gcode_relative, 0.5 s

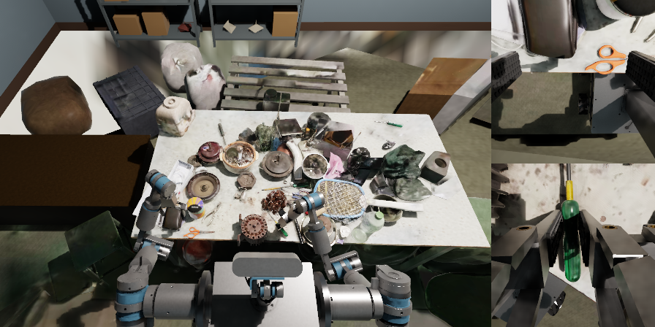R 408 -124 27, 14 13 -98, 56 -83 -3, 16. L 417 395 148, 1 0 -100, -1 -100 0, 93. Camera -113 42 1372, 56 1 -83, 1 -100 -1

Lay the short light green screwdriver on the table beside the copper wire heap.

T1 G91 G1 X-0.7 Y-0.1 Z-5.2 A0.1 B0.1 C0.4 S28.7
